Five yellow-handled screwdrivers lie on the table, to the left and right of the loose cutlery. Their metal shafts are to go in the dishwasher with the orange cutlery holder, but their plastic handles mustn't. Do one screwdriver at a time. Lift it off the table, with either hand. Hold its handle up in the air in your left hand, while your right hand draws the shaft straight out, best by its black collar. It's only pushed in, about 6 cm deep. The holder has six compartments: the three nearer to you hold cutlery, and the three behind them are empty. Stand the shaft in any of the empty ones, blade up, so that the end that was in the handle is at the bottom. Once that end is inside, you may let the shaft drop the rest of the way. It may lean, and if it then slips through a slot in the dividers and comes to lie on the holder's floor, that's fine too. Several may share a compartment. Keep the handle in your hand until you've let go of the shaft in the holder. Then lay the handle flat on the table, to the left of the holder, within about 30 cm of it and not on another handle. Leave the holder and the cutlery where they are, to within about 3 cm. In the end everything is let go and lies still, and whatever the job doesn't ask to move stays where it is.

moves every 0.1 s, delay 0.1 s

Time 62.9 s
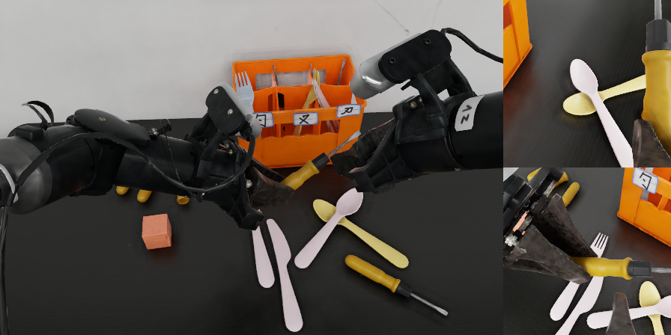C549 R522586331450569553581514557051 L505605333580556521535484408017

R498494508476530528500 L496491505500495496490
R498496510475529528500 L496491506500495496490
R497501512475529527500 L495491506500496496490
R495504512474528526500 L495492506500496496490
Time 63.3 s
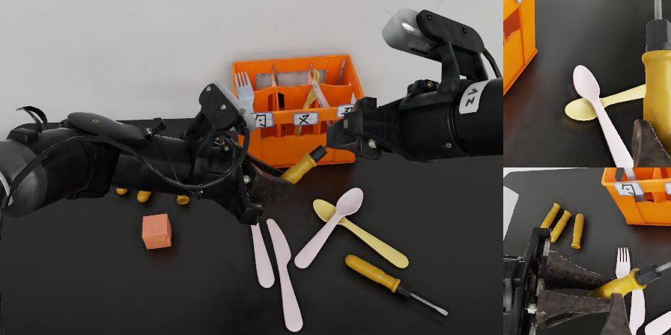C549 R521583333447566553583551520052 L505604335581553524538481410017

R495507511476525523500 L496492505500496497490
R495507511479523521500 L497491504500496497490
R496506509485517515500 L497492504500497497490
R497504509489513511500 L497493503500497497490
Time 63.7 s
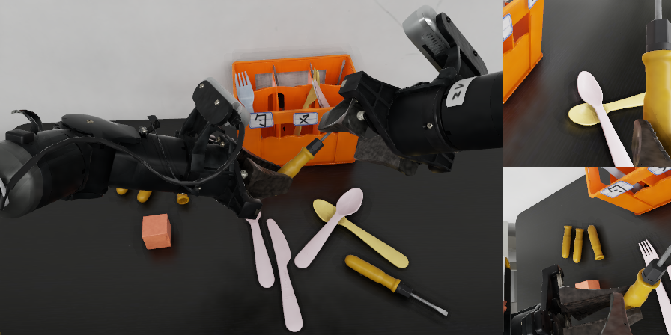C549 R519585335445566552569570485052 L505602335582551526541479411017

R499502507494507506500 L496495503
R500501505497504503500 L497495502
R500501504 L497495502
R501501504 L497495501
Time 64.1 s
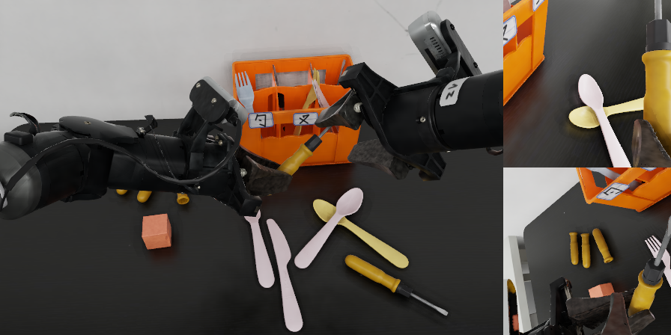C549 R518586336445565552565573477052 L505602336583550527542478412017

R501501504 L497495501
R501501504 L497495502
R501501504 L497495502
R501501504 L497496502
R501501504 L497495502
R501501504 L497495502
R501501504 L498496501
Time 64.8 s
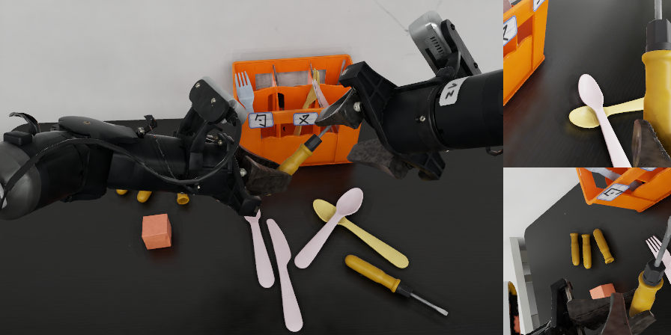C549 R518586336445565552564573477052 L504602336583550527542478412017

R501501503 L498496501
L497496501
L497496502
L498495502
L498495502
L498495502
L498495502
L498495502
L498496501
L498496501
